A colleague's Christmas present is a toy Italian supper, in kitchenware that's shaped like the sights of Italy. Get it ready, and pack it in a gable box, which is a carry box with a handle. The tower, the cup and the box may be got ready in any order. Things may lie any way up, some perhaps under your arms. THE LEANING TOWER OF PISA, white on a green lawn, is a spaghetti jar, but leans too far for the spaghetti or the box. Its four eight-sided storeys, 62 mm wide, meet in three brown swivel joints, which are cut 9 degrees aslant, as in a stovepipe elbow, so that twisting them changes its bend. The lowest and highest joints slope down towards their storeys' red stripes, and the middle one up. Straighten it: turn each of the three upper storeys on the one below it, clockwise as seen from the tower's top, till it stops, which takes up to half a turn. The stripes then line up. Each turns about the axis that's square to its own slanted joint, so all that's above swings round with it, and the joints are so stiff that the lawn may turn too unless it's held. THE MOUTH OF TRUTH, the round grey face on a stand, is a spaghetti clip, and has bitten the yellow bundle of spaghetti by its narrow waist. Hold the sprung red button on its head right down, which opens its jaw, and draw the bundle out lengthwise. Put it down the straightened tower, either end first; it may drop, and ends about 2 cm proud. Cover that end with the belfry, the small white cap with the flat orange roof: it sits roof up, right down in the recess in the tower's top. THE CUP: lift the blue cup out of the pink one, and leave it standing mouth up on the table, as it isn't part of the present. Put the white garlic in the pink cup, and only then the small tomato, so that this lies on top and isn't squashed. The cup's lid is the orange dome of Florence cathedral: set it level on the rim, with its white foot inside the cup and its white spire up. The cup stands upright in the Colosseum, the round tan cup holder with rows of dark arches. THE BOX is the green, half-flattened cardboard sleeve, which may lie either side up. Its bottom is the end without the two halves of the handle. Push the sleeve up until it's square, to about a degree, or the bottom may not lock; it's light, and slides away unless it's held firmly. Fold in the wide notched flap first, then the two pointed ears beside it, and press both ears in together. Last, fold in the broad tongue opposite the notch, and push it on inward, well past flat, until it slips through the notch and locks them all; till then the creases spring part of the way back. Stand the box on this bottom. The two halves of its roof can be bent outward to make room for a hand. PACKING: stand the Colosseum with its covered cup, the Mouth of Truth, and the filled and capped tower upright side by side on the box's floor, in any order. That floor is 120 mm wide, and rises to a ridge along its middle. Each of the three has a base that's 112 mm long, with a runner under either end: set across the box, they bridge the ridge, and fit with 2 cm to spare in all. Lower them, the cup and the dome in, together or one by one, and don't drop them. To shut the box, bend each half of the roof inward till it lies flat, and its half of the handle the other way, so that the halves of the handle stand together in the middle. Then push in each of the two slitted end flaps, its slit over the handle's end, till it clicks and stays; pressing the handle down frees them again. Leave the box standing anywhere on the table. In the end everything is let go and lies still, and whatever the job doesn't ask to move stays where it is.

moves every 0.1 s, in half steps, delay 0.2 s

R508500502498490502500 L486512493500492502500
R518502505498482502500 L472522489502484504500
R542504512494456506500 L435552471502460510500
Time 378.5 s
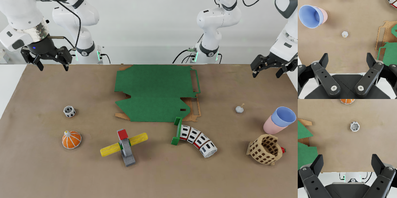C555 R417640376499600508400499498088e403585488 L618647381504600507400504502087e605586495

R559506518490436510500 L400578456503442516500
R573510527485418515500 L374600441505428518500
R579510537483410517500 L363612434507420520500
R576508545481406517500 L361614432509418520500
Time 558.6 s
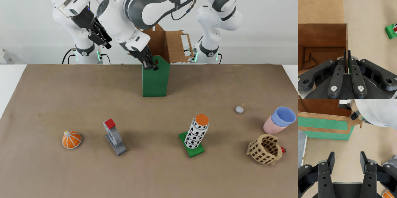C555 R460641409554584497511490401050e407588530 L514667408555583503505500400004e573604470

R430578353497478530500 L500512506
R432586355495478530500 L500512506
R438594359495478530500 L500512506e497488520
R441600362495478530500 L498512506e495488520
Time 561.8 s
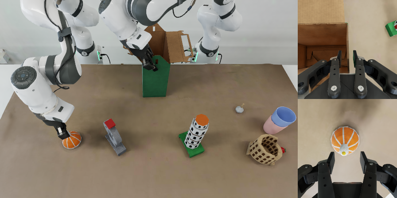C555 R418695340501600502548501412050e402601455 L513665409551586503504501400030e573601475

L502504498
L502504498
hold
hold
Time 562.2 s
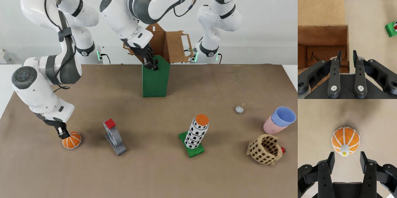C555 R418695340501600502548501412051e402600456 L514665409551586503505501400030e573600476

hold
L496500502
L496500502
hold
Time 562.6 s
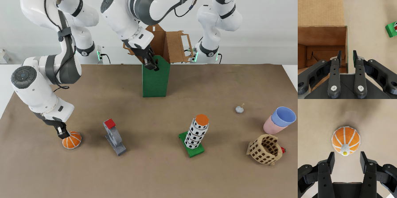C555 R418695340501600502548501412051e402600456 L514665408550586504505501400030e574600475

hold
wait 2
L500478498499500514500
L498454496499500528500
L500422490498500542500
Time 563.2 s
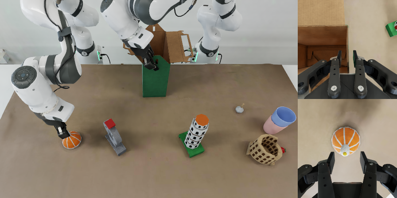C555 R418695340501600502548501412051e401600456 L513665409549587504505501400030e575599476

L511396484496500548500
L523380475494500548500
L529378469492500548500
L578418463493490534500
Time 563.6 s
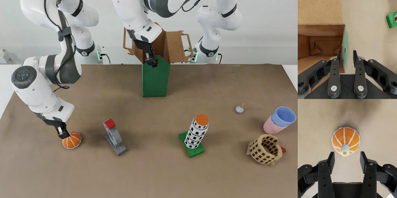C555 R418695340501600502548501412051e401600456 L512653405527596505506503400030e581595481

L622460459495480520500
L656494456498474510505
L670510457498470508505
L672510459498470506505
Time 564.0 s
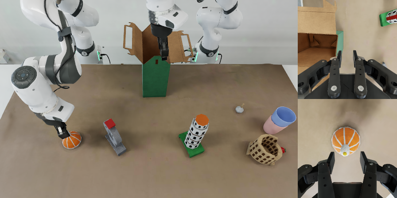C555 R418695340501600502548501412051e401600456 L525642398512599503515502401030e590590489

L672506463496468506500
L667506467496470506500
L663506466496470508500
L663512466498470508500
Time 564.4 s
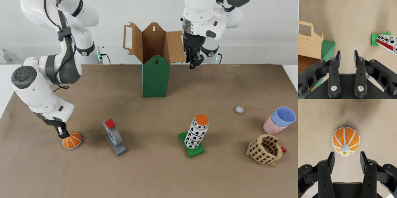C555 R418695340501600502548501412051e401600456 L552643389508600504532502405035e595587494

L662518464498470508500
L660526462500468508500
L656532462500468508500
L652540460500470508500
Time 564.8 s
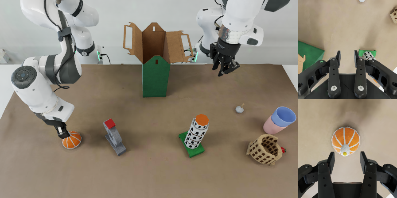C555 R418695340501600502548501412051e401600456 L578646382504600505548502412035e600586496

L648546456500470508500
L644556452500470508500
L642562448502470508500
L642570444504470508500
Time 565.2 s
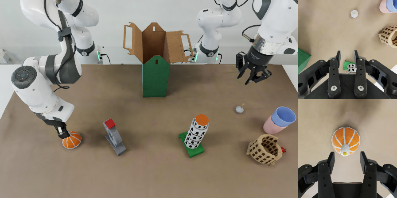C555 R418695340501600502548501412051e401600456 L604652377500600504564503423035e604587494

L640574442504470508500
L641574438504470508500
L641574434502470508500
L641574432502470506500
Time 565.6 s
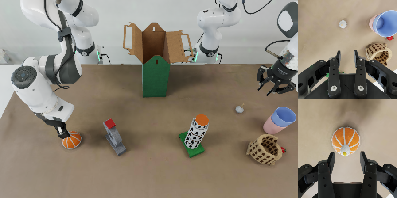C555 R418695340501600502548501412051e401600456 L627663372496600505576506435035e609589487

L641576432502470506500
L637574431504470506500
L633572431504470506500
L605556438502476504500
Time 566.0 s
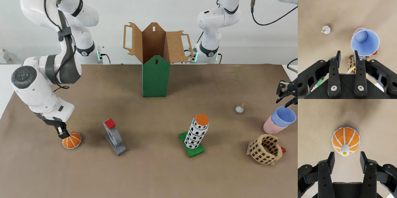C555 R418695340501600502548501412051e401600456 L649675366492600505585510449035e616595476

L578542445502482504500
L540522460502490502500
L513504471502494500500
L499496480
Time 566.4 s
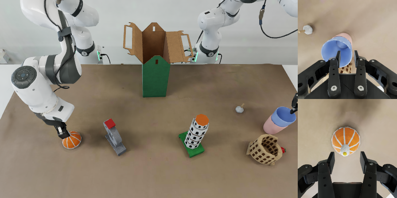C555 R418695340501600502548501412051e401600456 L665684360489599505590512458035e623601467

L493492486
L492494490
L492496490
L492500490
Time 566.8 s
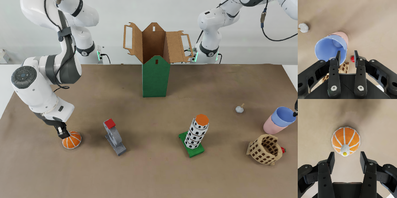C555 R418695340501600502548501412051e401600456 L665683359489599504590512458035e624603465

L496502490
L500504494
L502504498
hold
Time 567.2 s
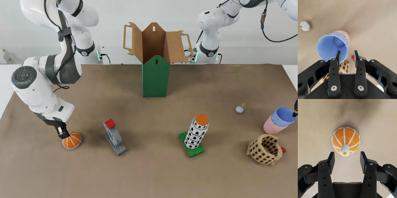C555 R418695340501600502548501412051e401600456 L664683357489599506590512459035e624604464

hold
L500496502
L500496502
hold
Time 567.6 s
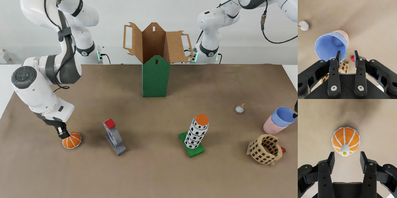C555 R418695340501600502548501412051e401600456 L665683357489599506590512459035e624604463

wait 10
L498508504
L498516506
L496534510
L494552512498498500500
L496554508
L494546508
L494528506
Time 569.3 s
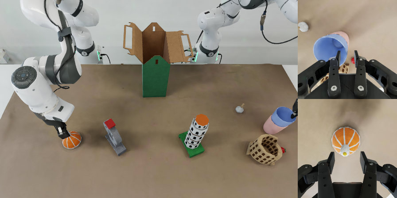C555 R418695340501600502548501412051e401600456 L664688358489599506591513460035e624604463

L496512504
L496502502
hold
hold
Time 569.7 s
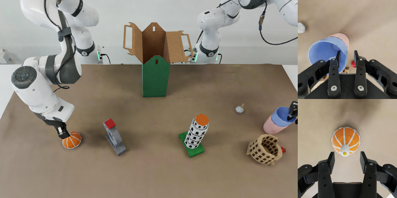C555 R418695340501600502548501412051e401600456 L664692359489599507591513460035e624604463

L496502502
L496502502
L496502500
hold
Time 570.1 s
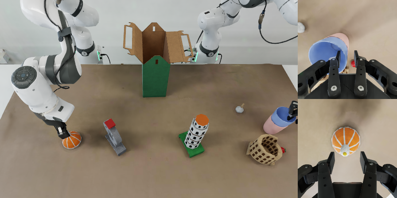C555 R418695340501600502548501412051e401600456 L664692359489599505591512460035e624603464

hold
L502500498500500498465
L502500498500500498465
L502500498500500498466
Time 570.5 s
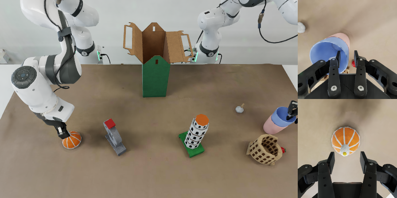C555 R418695340501600502548501412051e401600456 L663692359489599505591512460034e623603465

L502500500500500498480
L502500500500500498495
L502500502500500498495
L502500502500500498495
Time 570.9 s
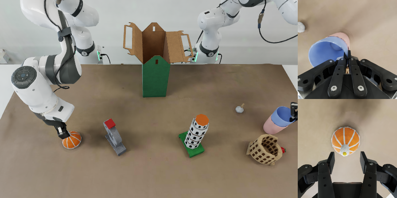C555 R418695340501600502548501412051e401600456 L663692359489599504591511460005e623603465

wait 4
L504490502
L504480502
L504450502
L504424502
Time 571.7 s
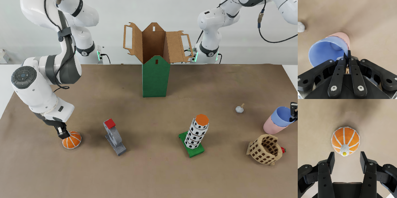C555 R418695340501600502548501412051e401600456 L663691359490599504591511460005e623602465

L504400502
L506386500
L520388505
L534398507504498500495
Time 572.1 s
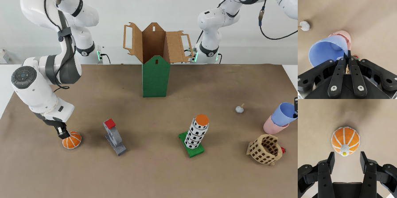C555 R418695340501600502548501412051e401600456 L663680359490599503591511459005e622601467

L579442525504492500495
L620484541504488502495
L638544550504484502495
L638586550504486504495
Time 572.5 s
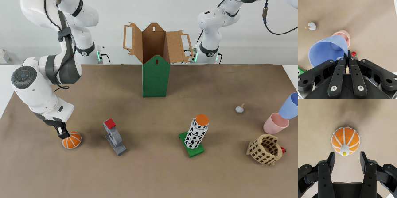C555 R418695340501600502548501412051e401600456 L670667363490600503592510463005e624600469

L619624539502488504495
L599646528500490504495
L573642517500492506495
L554630512500494506495
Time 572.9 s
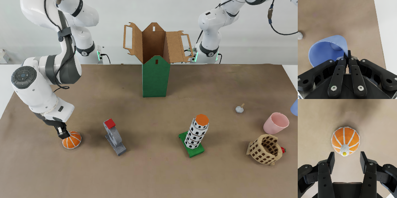C555 R418695340501600502548501412051e401600456 L690681372491600504596510473005e629602469

L530596501498498506495
L514568493496502506495
L504544488496504506495
L502530488494504506495
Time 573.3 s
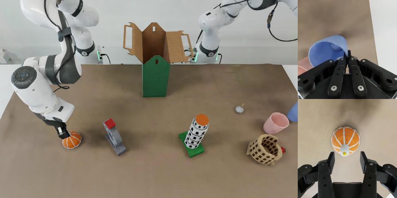C555 R418695340501600502548501412051e401600456 L696698375491599505597510478005e633605467

L503522486494504508495
L503518486496504508495
L503514486496506506495
L505512486496506506495
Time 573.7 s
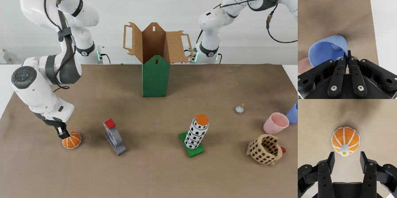C555 R418695340501600502548501412051e401600456 L696701375491599505597510478005e633606466

L505512486496504506495
L505512486496504506495
L505512486496504506495
L506510488496504506495
L506506490
